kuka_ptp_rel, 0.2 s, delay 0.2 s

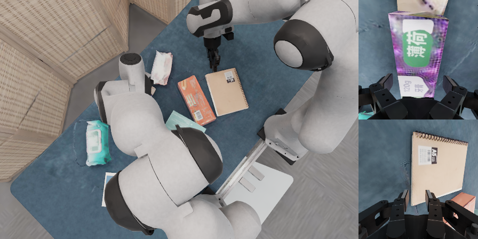R joints 11 27 -18 -122 23 113 52, 422 -248 47, -50 29 -82, -71 41 58, 30. L joints -6 31 -9 -117 26 133 -10, 532 148 29, -12 29 -95, -94 -35 1, 85. Camera 232 166 956, 13 -13 -98, -71 -70 -1

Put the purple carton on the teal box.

R: GRIP(30.4)
L: PTP_REL {A1 -0.30, A2 0.12, A3 0.18, A4 0.20, A5 0.16, A6 -0.28, A7 -0.10}
L: GRIP(60.6)
